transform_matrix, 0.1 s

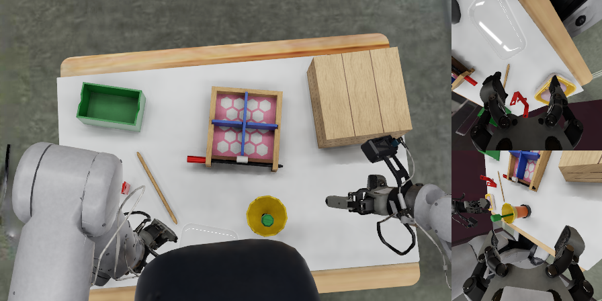R 279 -254 190, 26 63 -73, 22 -77 -60, 120. L 200 143 91, -1 -23 -97, -73 67 -15, 92. Camera 186 -9 1345, 17 -1 -99, -8 -100 0
right matrix: 0.939 0.217 0.265 0.279 0.000 -0.773 0.634 -0.254 0.343 -0.596 -0.727 0.190; gripper: 0.120
left matrix: -0.686 -0.728 -0.010 0.200 -0.708 0.670 -0.225 0.143 0.170 -0.148 -0.974 0.091; gripper: 0.092

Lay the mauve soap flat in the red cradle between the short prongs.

right matrix: 0.939 0.218 0.265 0.279 0.001 -0.773 0.634 -0.253 0.343 -0.595 -0.726 0.190; gripper: 0.121
left matrix: -0.771 -0.636 0.041 0.201 -0.635 0.761 -0.133 0.177 0.054 -0.129 -0.990 0.091; gripper: 0.090
